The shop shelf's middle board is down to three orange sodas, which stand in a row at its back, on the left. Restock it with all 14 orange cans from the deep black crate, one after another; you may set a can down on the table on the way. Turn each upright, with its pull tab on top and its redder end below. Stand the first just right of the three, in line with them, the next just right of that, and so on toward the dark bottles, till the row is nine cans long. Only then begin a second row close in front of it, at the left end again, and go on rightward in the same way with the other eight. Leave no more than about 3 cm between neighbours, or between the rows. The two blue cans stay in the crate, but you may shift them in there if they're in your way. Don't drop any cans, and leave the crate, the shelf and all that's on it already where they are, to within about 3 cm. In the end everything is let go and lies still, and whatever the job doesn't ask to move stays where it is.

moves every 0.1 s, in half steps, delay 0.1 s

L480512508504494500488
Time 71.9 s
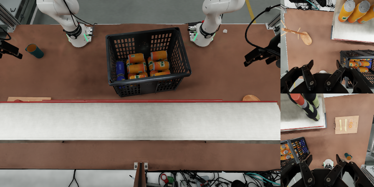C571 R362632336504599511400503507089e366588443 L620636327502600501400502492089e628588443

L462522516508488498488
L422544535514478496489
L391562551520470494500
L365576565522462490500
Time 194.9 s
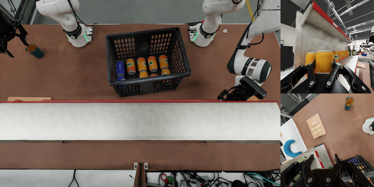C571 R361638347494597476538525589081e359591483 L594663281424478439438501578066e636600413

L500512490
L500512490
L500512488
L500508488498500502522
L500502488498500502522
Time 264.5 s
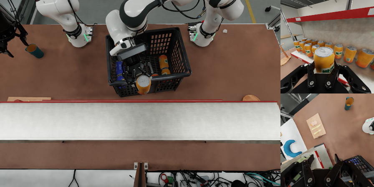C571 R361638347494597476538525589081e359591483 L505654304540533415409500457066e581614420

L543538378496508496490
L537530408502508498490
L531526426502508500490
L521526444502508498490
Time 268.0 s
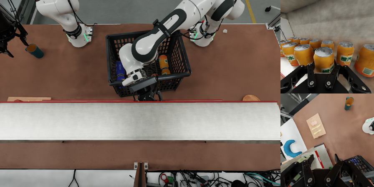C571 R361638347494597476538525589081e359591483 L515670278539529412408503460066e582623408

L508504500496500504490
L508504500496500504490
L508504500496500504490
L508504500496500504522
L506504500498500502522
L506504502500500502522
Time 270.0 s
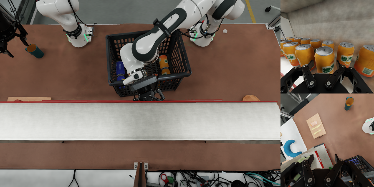C571 R361638347494597476538525589081e359591483 L515670279538528412408501461088e582622409

L488488540
L487482550
L487476558
L481468586504494500500
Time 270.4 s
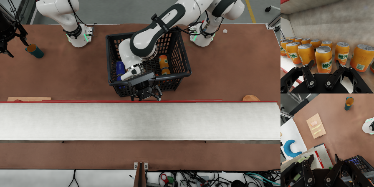C571 R361638347494597476538525589081e359591483 L512668284536528411407501463088e582619412

L477462612508494500500
L484470644520494500500
L492478668530496500500
L508494684544498498489
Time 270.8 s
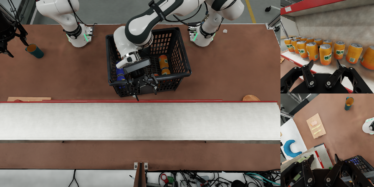C571 R361638347494597476538525589081e359591483 L507664300537533413408500461088e583614418

L522508692552502493489
L538528692560504491489
L548544689562506489500
L558570677566508487500
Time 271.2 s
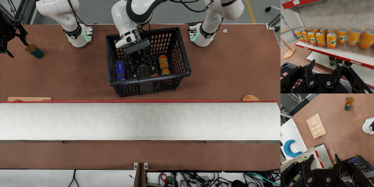C571 R361638347494597476538525589081e359591483 L507666329535555425408509463077e589604427

L564588665568508485500
L568608647570508485500
L567622633570508487500
L565632623572506489500
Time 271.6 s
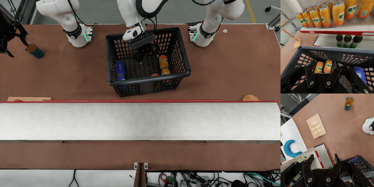C571 R361638347494597476538525589081e359591483 L516680355538576447408525471077e597597433

L561638615572504493500
L559640611572502497500
L557638609570500501500
L551628599566496503500
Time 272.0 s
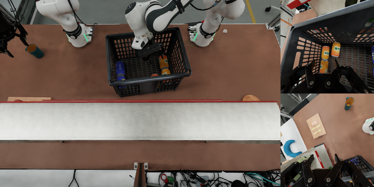C571 R361638347494597476538525589081e359591483 L527703374542588478409538481077e600596432

L543620594560494505500
L529600576552494507500
L515586564544494508500
L503566550536496508500
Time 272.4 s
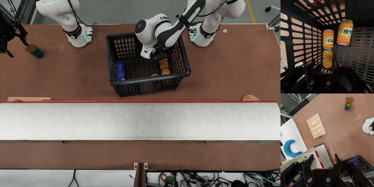C571 R361638347494597476538525589081e359591483 L537721388541591506410542486077e601597429

L494552542530498508500
L488540534526500508500
L486532528522500508500
L480520518518502508500
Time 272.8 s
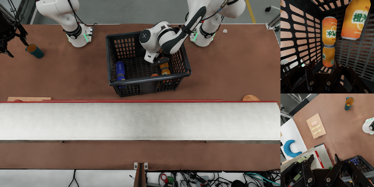C571 R361638347494597476538525589081e359591483 L541729394540590518410542487077e601598426

L476512510514502508500
L474504506512504506500
L472502504510504506500
L472502504510506506500
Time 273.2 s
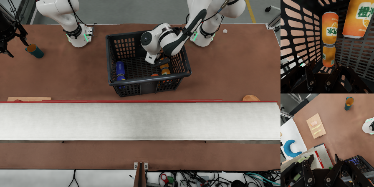C571 R361638347494597476538525589081e359591483 L542731395539590521410542487077e601599425

L472502504510506506500
L474502502508504506500
L480502498506502504500
L488502496
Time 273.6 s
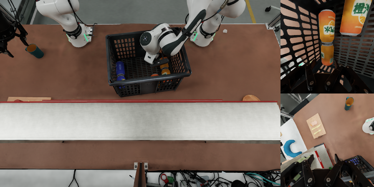C571 R361638347494597476538525589081e359591483 L539731396537590523409540490077e601599424

L494502498
hold
L502496502
L504494502
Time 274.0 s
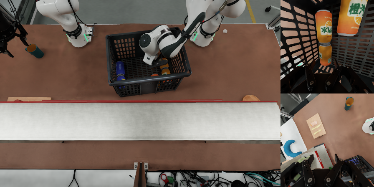C571 R361638347494597476538525589081e359591483 L538732395536590525409540491077e600600423

L506494502
L506494502
L506494502
L506494502
L504496500
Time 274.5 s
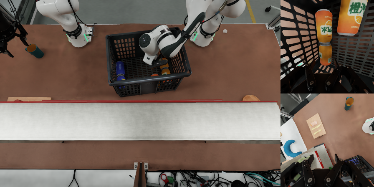C571 R361638347494597476538525589081e359591483 L538731396537590525409540492077e600600422

L504496500
L502496500
L510512500498500500505
L518530502498500500505
L524540502500500500505
L526550502
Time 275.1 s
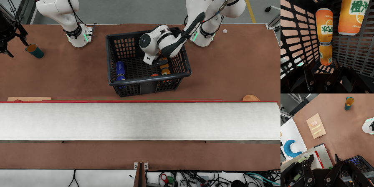C571 R361638347494597476538525589081e359591483 L539732396538589525409541492082e600600422

L522554498
L518556496
L514556494
L514556494
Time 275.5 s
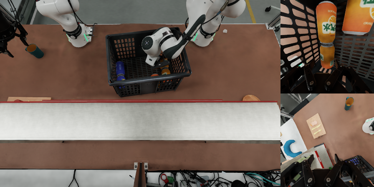C571 R361638347494597476538525589081e359591483 L542737398537589527409541491082e600601421

L514556492
L516556490496504500500
L516554488494506500500
L516554486494506500500
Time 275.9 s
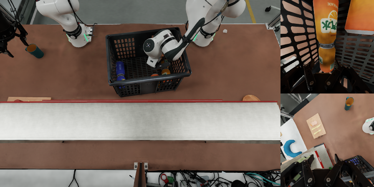C571 R361638347494597476538525589081e359591483 L544741398537589528409541491082e599602420

L512546488494504500500
L508536488494504500500
L506530486494504500500
L504526486494504502500
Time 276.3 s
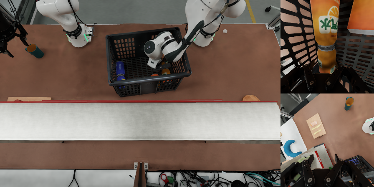C571 R361638347494597476538525589081e359591483 L545744399537588528409541491082e599603419

L504524486494504502500
L504524486494504502500
L504522490494504500460
L502516494496502500460
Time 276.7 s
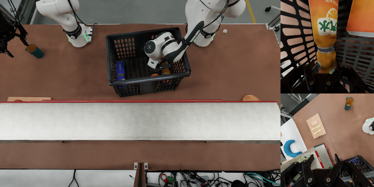C571 R361638347494597476538525589081e359591483 L546746397537589526409540492081e599603419

L500510498498500498460
L500504500498498498460
L500504500498498498460
L500504500498498498460
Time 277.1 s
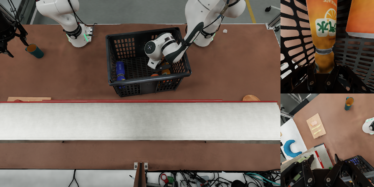C571 R361638347494597476538525589081e359591483 L546747397537590525409540492066e598603418

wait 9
L494488498
L488474496
L476448494
L466424492
L448380489
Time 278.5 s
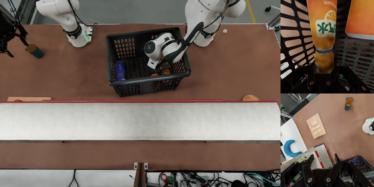C571 R361638347494597476538525589081e359591483 L545746396537590524409540491066e599603418

L434342485498502498490
L422314467486504498490
L413298453476508500490
L413296441466510500490
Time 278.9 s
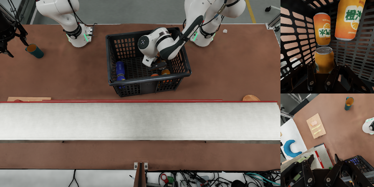C571 R361638347494597476538525589081e359591483 L535731391538590520409540491066e599602421

L415300433458512498490
L417308427454512498490
L417316423452510499490
L417322417448508501490
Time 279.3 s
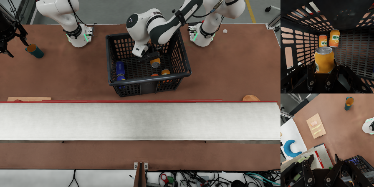C571 R361638347494597476538525589081e359591483 L522705378537593497408537489066e598599427

L417326415448504501490
L415332409444502503490
L411342403444498505490
L407354393442496507490
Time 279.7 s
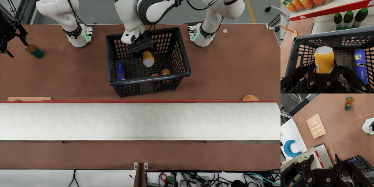C571 R361638347494597476538525589081e359591483 L510682363534588467406530482066e595600429

L407364387442494509490
L409376375436492509490
L411384369428492507490
L416402355420492503490
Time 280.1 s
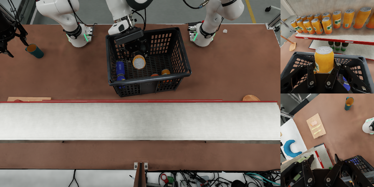C571 R361638347494597476538525589081e359591483 L495661340530569434405515472066e585607427

L420420347414494499490
L432446343414498495490
L442466341418502491490
L464482352430502489490
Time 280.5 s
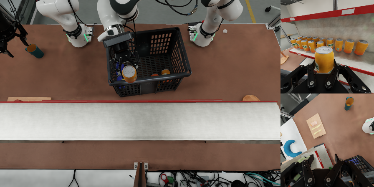C571 R361638347494597476538525589081e359591483 L485654316531531410405504469066e574620424

L483484364442502487490
L505480380460500490490
L519474394472500496490
L529472408484498500490
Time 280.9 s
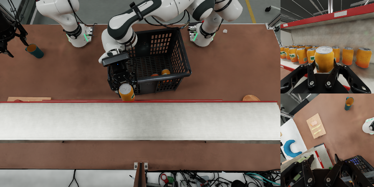C571 R361638347494597476538525589081e359591483 L484660298530508405405503470066e568632418

L539474416492498502490
L537478428
L533482438
L527484450496498502490
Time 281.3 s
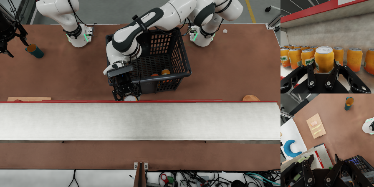C571 R361638347494597476538525589081e359591483 L489664286530506405405503470066e568637413

L522484458494498502490
L512476472494498502490
L504466484492498502490
L498458492492498502490
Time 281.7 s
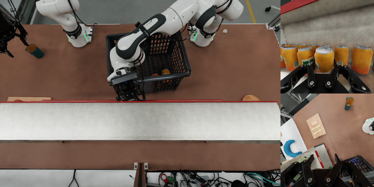C571 R361638347494597476538525589081e359591483 L493668280530507405405503470066e569638410

L498454496494498502490
L498452496494498502490
L498454498494498502490
L500460498
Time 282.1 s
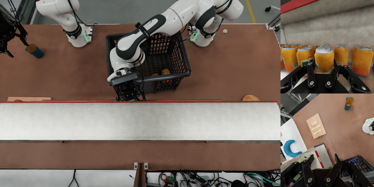C571 R361638347494597476538525589081e359591483 L493666279530506405405502470066e569639410

L500474500
L502486502
L502496504
L502502504
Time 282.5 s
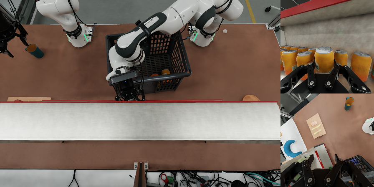C571 R361638347494597476538525589081e359591483 L492662279530504405405499470066e569639410

L504502502
L504502502
L504502500
hold
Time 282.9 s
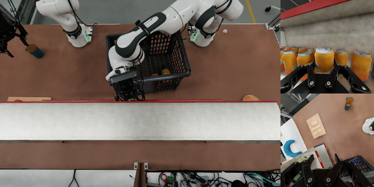C571 R361638347494597476538525589081e359591483 L493662279530504405405501470066e569639410

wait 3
L502510502510500504490
L504520502520500506490
L504526502524498508490
L504530500526500510490
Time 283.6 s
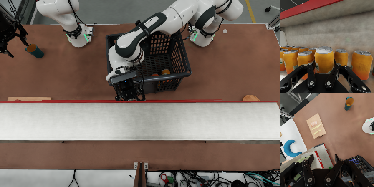C571 R361638347494597476538525589081e359591483 L493663279531506405405502469066e569639410

L504528498522500510490
L504530498518500510490
L502530498514502508490
L500532500512502508490
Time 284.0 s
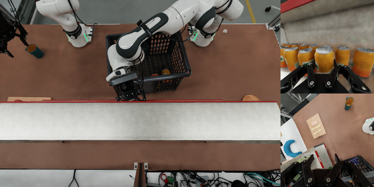C571 R361638347494597476538525589081e359591483 L494666279532513406405502468066e570639410

L500530500510504506490
L498526500510504506490
L498522500510504506490
L498518500508502508490
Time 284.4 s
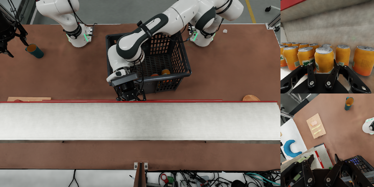C571 R361638347494597476538525589081e359591483 L494667279532513406405503468066e570639410

L498518500508502508490
L498518500508502508490
L500514498508502506490
L500508498504502504490
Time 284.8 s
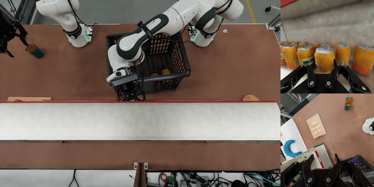C571 R361638347494597476538525589081e359591483 L494669279532516407405502468066e570639409

L502502500502502502522
L502502502502502502522
L502502504502500502522
L502504506502500502515
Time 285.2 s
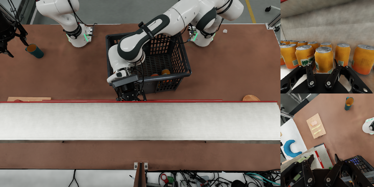C571 R361638347494597476538525589081e359591483 L494669279531517406405501469079e570639409

L502508506
L502510504
L502510502
L502506500
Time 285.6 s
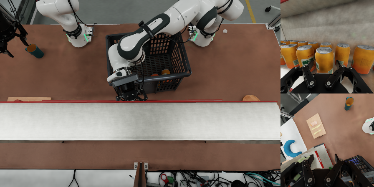C571 R361638347494597476538525589081e359591483 L494669279531518407405501469088e571638409

hold
hold
hold
hold
